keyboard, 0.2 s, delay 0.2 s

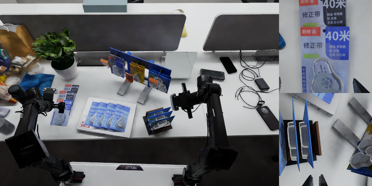R 191 756 422, -57 79 23, -17 -38 91, 10. L -477 877 465, -3 88 48, 99 8 -7, 87. Camera 987, 1 84 54, 100 -1 0

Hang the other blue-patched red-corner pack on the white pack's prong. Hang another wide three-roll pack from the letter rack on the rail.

R> a1 f2 s5 i1 q1 x1 L> a1 r1 s8 k1
